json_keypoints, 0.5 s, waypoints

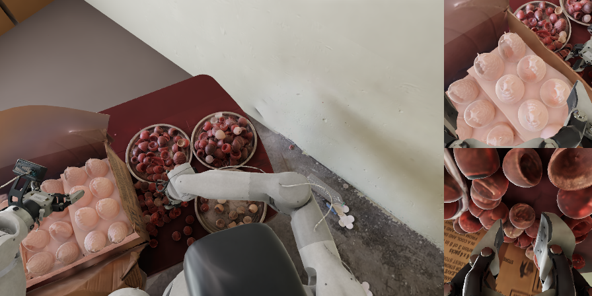R 383 199 36, 10 36 -93, -85 -45 -26, 36. L 360 439 342, 75 -30 -58, -39 -92 -2, 126. Camera 43 17 1169, 42 -3 -91, -9 -100 -1
{"right": {"points": [370.9, 155.8, 147.2, 406.6, 211.7, 43.2, 358.5, 186.4, 28.4]}, "left": {"points": [269.2, 475.1, 411.7, 331.3, 371.2, 340.3, 387.7, 506.1, 342.9]}}

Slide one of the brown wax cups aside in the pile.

{"right": {"points": [371.2, 161.4, 134.0, 406.7, 217.1, 29.9, 358.6, 191.8, 15.2]}}
